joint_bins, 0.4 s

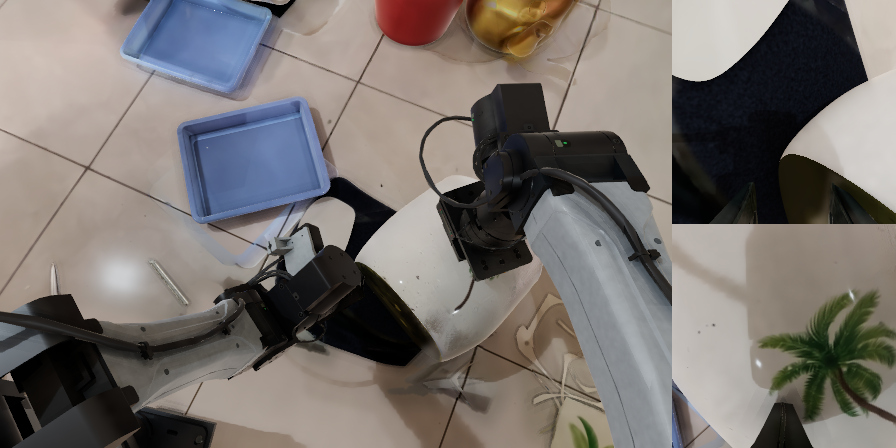R joints 15 103 84 -69 0 73, 329 -144 245, 4 1 -100, -85 -53 -4, 0. L joints -42 103 34 15 -2 -83, 278 -9 107, 47 -36 -81, 52 -63 58, 36. Camera 158 -16 773, 29 7 -95, 22 -98 0

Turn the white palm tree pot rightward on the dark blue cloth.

128 127 127 129 127 128 0 134 137 141 123 132 132 92
